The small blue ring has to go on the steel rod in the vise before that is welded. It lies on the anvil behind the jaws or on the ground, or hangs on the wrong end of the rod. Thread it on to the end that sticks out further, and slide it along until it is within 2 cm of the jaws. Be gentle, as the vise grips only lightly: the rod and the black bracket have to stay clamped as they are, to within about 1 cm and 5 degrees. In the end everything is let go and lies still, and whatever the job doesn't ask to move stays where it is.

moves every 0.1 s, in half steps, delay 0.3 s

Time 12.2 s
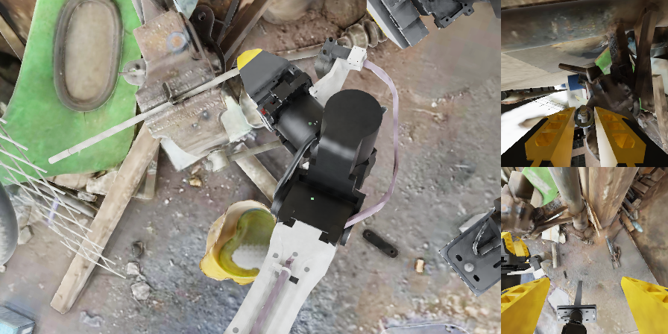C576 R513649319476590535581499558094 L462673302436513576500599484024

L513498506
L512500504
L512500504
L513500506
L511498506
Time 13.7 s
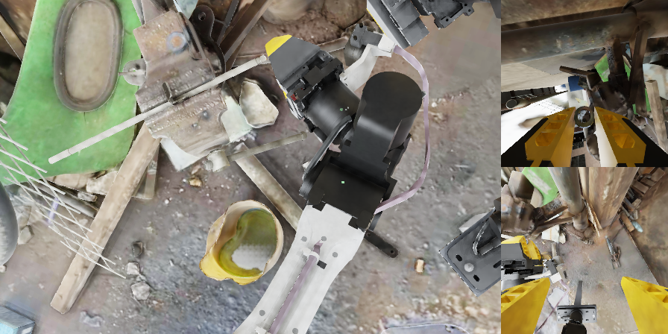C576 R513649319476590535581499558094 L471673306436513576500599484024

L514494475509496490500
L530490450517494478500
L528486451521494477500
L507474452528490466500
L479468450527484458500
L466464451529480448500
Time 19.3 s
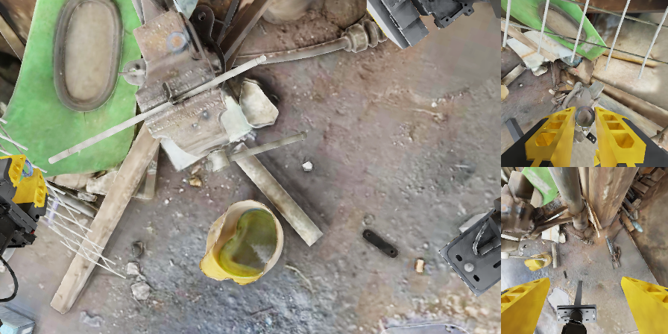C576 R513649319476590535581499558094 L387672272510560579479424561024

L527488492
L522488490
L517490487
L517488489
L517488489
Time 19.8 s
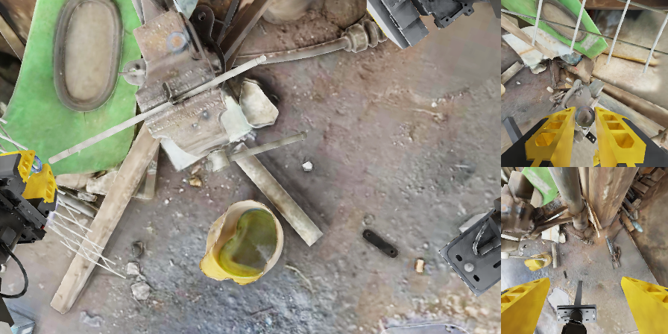C576 R513649319476590535581499558094 L390672274511560579478424561024

L517488489
L517488489503504503500
L517488489503504503500
L514488492
L514494492
L514494492
L512494493
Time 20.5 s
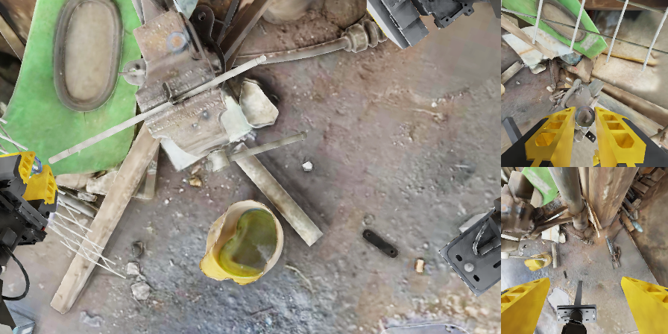C576 R513649319476590535581499558094 L390671273510560580478423560024

L512494491
L512494491
L512494491
L512494491
L512494491
L510496494
L507498495
L506502498
L506502498
L506502498
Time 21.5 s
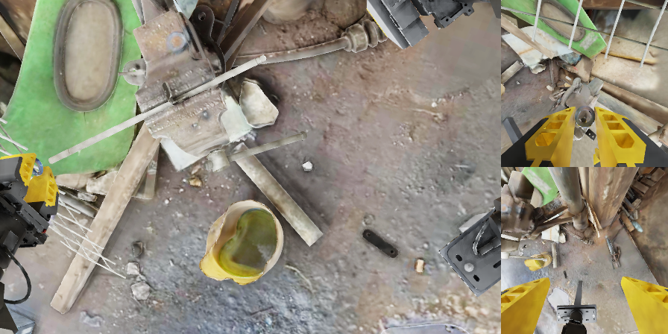C576 R513649319476590535581499558094 L391670273510559580479423560024

L504500499
L504500499
L504500499
L509500501
L511502502
L515500505
L514500508
L512498508
L509498507
L508498505
L508500505
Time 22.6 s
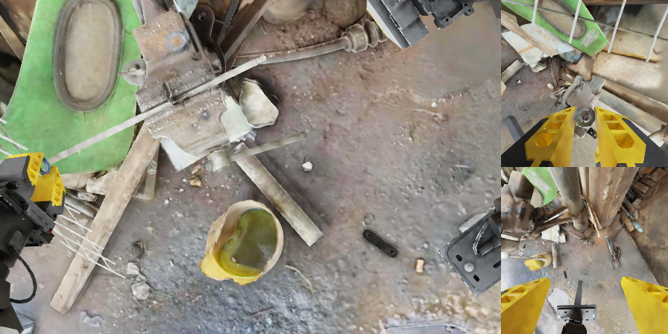C576 R513649319476590535581499558094 L393671273511560579480423561024

L508500505
L507500506
L507500506
L507500506
L509500507
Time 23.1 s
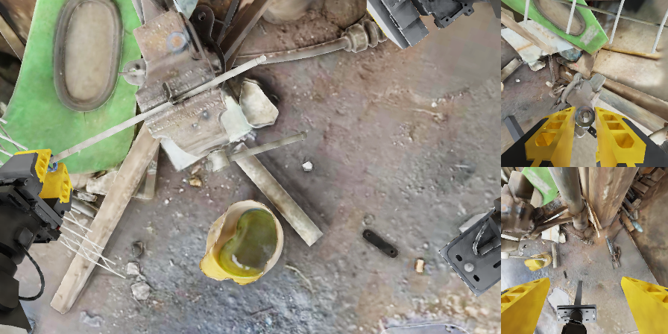C576 R513649319476590535581499558094 L396671274512559580481423560024

L512500508
L509500507
L509500507500494500500
L509500507500494500500
L509500507
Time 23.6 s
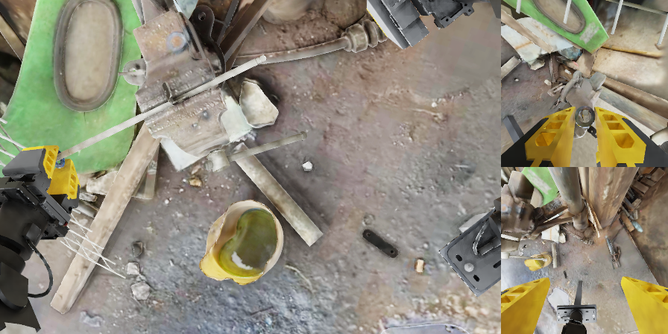C576 R513649319476590535581499558094 L399671275512559580481423560024

L509500507
L507502508
L507502506
L509500507501494502500
L509500507501494502500
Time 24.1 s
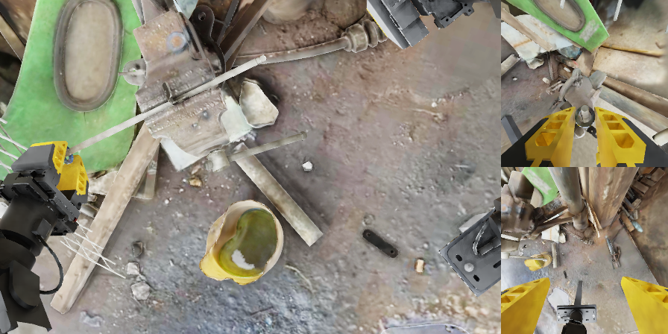C576 R513649319476590535581499558094 L402671276512559580481423560024

L509500507500494500500
L507500508500494500500
L507502508498494501500
L507502506498494501500
L507500506500494500500
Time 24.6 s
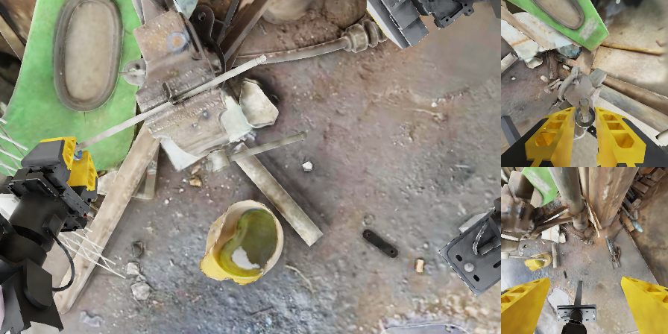C576 R513649319476590535581499558094 L405671278511559580481422560024

L509502507500494500500
L509500507
L509502507
L507500508500494500500
L507500506500494500500
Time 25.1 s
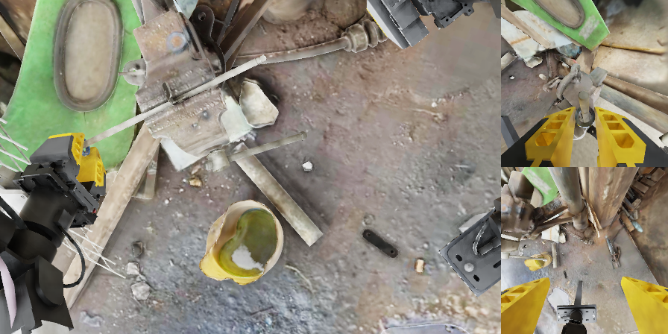C576 R513649319476590535581499558094 L407671279510559580481422560024

L507500508500494500500
L507500508500494500500
L507502508500494500500
L507502508500494500500
L507502508501494502500
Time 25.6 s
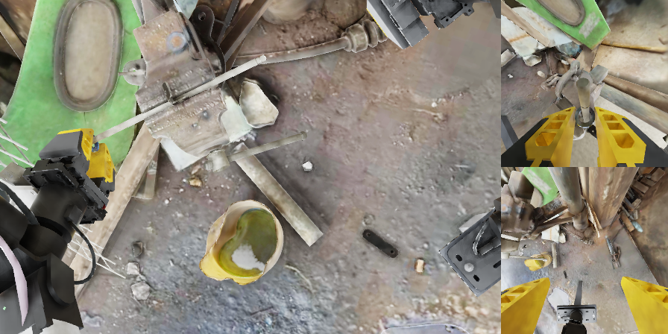C576 R513649319476590535581499558094 L410671280509560580481423560024

L507500506501494502500
L507500506500494500500
L507500508500494500500
L507500508500494500500
L507500508500494500500
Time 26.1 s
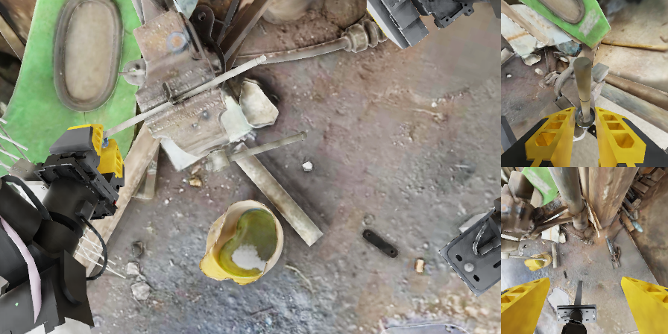C576 R513649319476590535581499558094 L413671281508560580481423560024

L507500508500494500500
L507500508500494500500
L507502508
L507500508
L507500508
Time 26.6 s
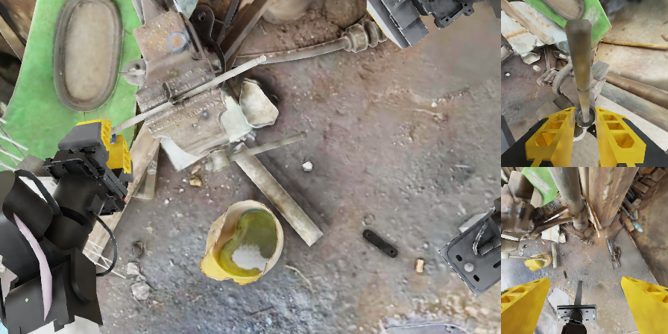C576 R513649319476590535581499558094 L416671282508560579481423561024

L507500508
L509500507
L507500506
L507500508
L507500508
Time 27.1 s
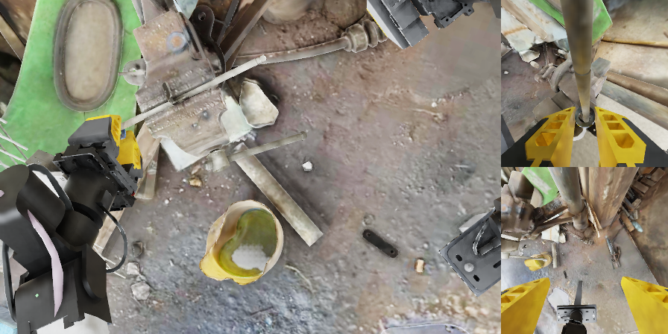C576 R513649319476590535581499558094 L419671284508560579481423561024

L507500508
L507500508
L510500509
L510500509
L510500509
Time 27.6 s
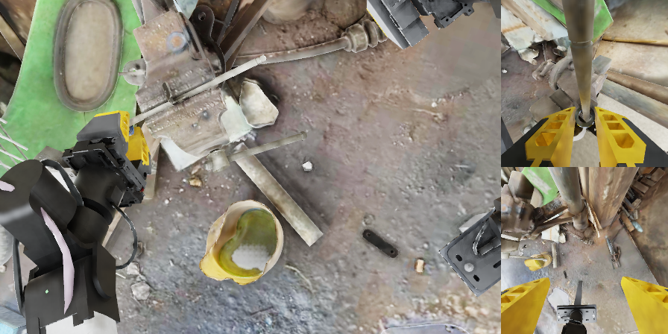C576 R513649319476590535581499558094 L422671285508561579481423561024

L509502507
L507502508
L502502506
L500500504
L500500504
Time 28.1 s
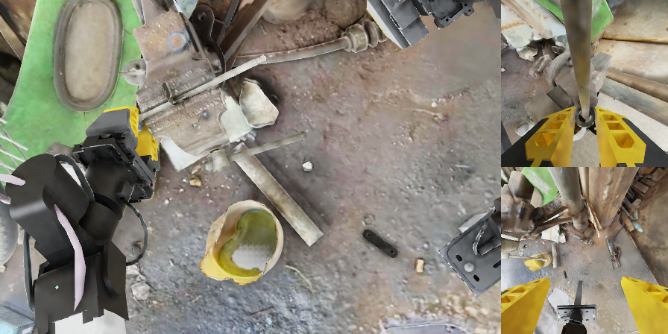C576 R513649319476590535581499558094 L425671286507561579481423561024

L500500504
L500500504
hold
hold
hold
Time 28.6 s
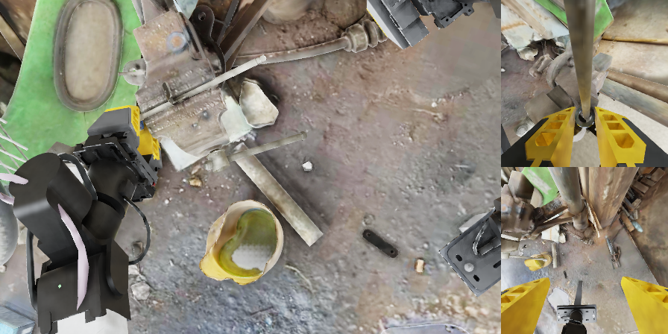C576 R513649319476590535581499558094 L425671286506561579480423561024

hold
L500502500500500500517
L500502500500500500517
L502502499500500500509
hold
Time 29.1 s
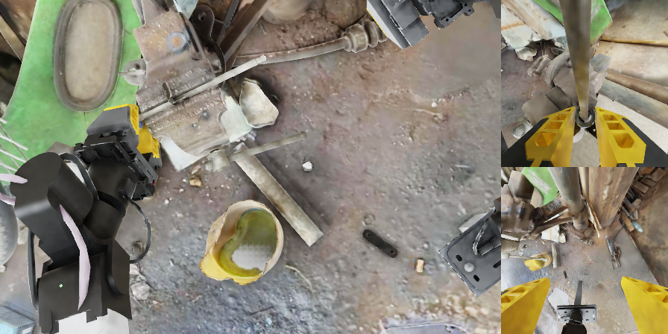C576 R513649319476590535581499558094 L425671287505560580480422560027

hold
hold
L506488483
L509476469
L511454444
L510438432
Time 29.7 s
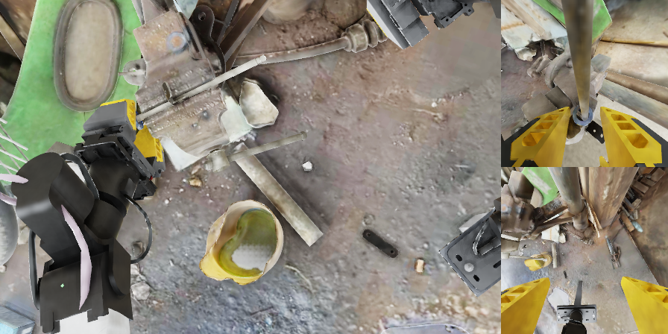C576 R513649319476590535581499558094 L425671286505560580479422560039

L507428422
L504424421
L493444449
L488458481506502504500
L489472500506504504500
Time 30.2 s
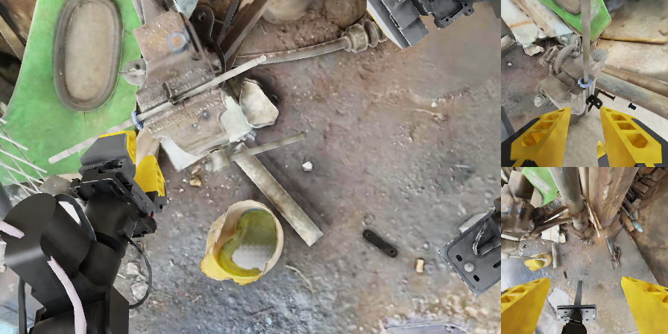C576 R513649319476590535581499558094 L429662273506561579479424561039

L488478502
L486476503
L486478503
L486478503
L489478504
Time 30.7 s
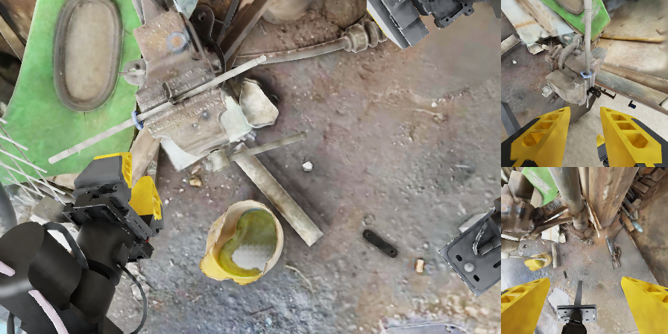C576 R513649319476590535581499558094 L429659269506561579479423561039

L486478503
L486478503
L486478503
L486478503
L486478503
L491482504
L495490504
hold
L499504503
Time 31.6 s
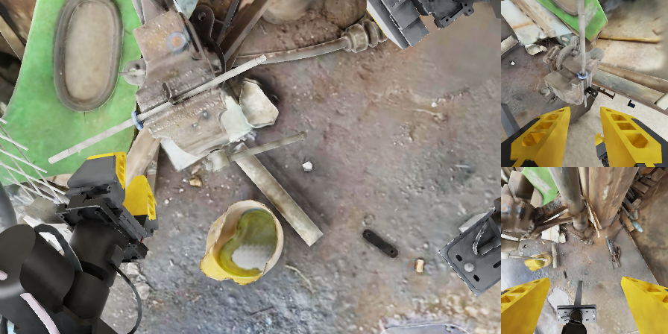C576 R513649319476590535581499558094 L428657269506560580480422559039

L499504503
L497504503
L497504503
L497504503
L497504503
L497504503
L497504503
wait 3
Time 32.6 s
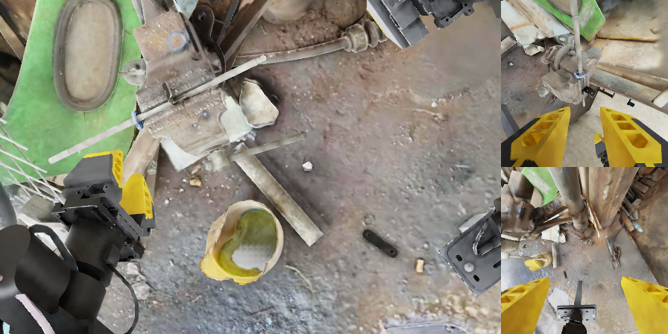C576 R513649319476590535581499558094 L428656269506559580481422559039

hold
hold
hold
hold
hold
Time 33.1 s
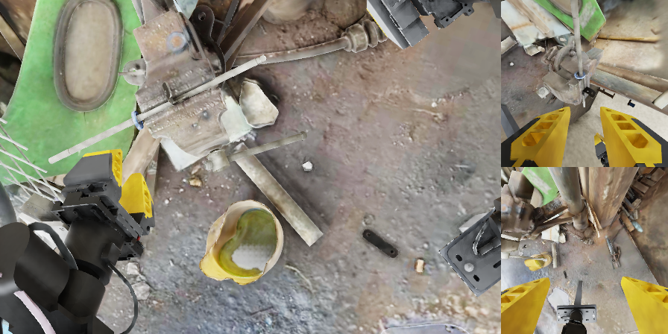C576 R513649319476590535581499558094 L428656269506559580481422559039

hold
hold
hold
hold
hold
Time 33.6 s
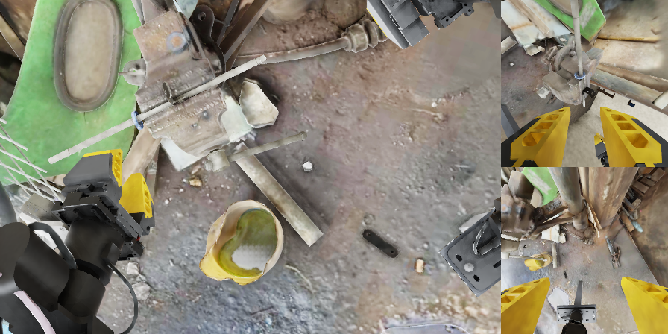C576 R513649319476590535581499558094 L428656269506560580481422559039

hold
hold
hold
hold
hold
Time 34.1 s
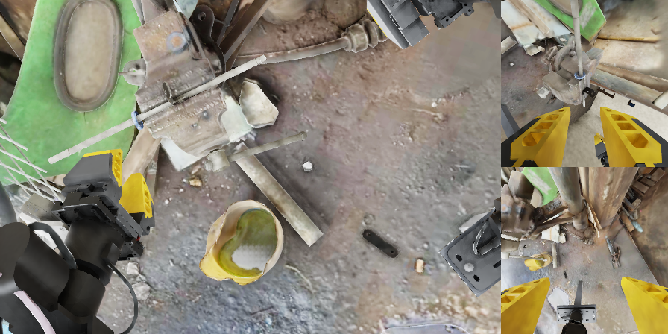C576 R513649319476590535581499558094 L428656269506560580481422559039

done
